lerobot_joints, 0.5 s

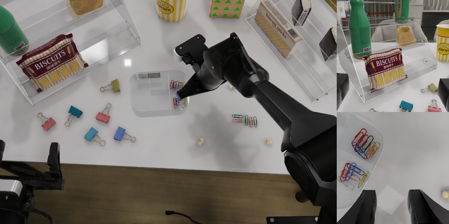R joints 30 115 -89 -1 50 0, 379 -64 70, 19 11 -98, 57 -82 2, 29. L joints -3 3 0 -1 7 0, 180 289 178, 100 -1 -3, -1 -100 -6, 90. Camera 7 6 850, 36 1 -93, 4 -100 0
{"right_j1.pos": 29.7, "right_j2.pos": 115.4, "right_j3.pos": -88.6, "right_j4.pos": -1.3, "right_j5.pos": 50.5, "right_j6.pos": 0.1, "right_grip.pos": 33, "left_j1.pos": -3.0, "left_j2.pos": 2.7, "left_j3.pos": 0.0, "left_j4.pos": -0.9, "left_j5.pos": 7.1, "left_j6.pos": 0.3, "left_grip.pos": 100}

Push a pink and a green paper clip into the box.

{"right_j1.pos": 21.8, "right_j2.pos": 108.0, "right_j3.pos": -73.0, "right_j4.pos": 7.5, "right_j5.pos": 44.6, "right_j6.pos": -37.2, "right_grip.pos": 33, "left_j1.pos": -3.0, "left_j2.pos": 2.7, "left_j3.pos": 0.0, "left_j4.pos": -0.9, "left_j5.pos": 7.1, "left_j6.pos": 0.3, "left_grip.pos": 100}
